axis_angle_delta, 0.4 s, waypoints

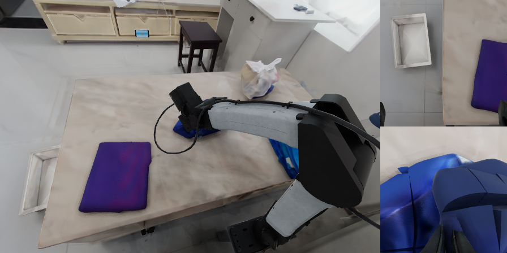R 423 -180 537, 63 -31 -72, 14 -86 49, 9. L 275 336 756, 47 0 -88, 2 -100 1, 98. Camera 55 -1 1011, 54 -24 -80, -25 -96 12

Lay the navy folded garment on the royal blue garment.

right position: -0.2 1.4 -1.5; rotation: 0.63 -0.57 -0.52 2.6; gripper: 0.0
left position: 0.0 0.0 0.0; rotation: 0.13 -0.93 0.33 0.1
